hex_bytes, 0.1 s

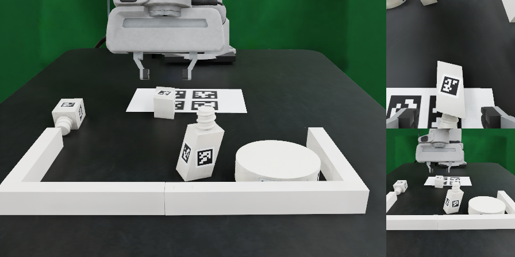R -48 201 715, -1 94 -34, -100 0 1, 59. Camera 261, 0 39 92, 100 0 0

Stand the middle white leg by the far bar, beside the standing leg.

8007FD85980080080039A
